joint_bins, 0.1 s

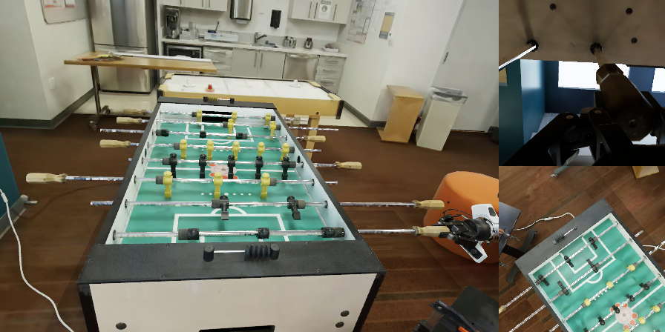R joints -68 86 -17 -49 69 54 -152, 334 -429 74, 52 85 -2, -85 52 -5, 35. Camera 160 608 679, 66 -59 -47, -63 -77 10

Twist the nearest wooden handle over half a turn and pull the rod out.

128 128 129 129 128 128 128 221
